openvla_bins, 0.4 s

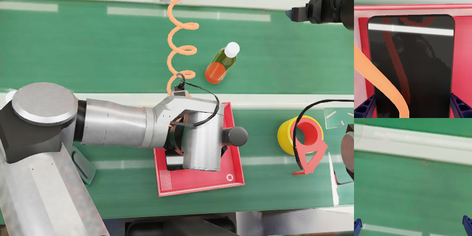R 314 -259 715, -23 -38 90, 97 -17 17, 103. L 2 55 804, -16 5 99, 98 -10 17, 78. Camera 833, 14 -23 -96

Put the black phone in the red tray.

128 128 128 128 128 128 255 126 132 140 128 128 128 135
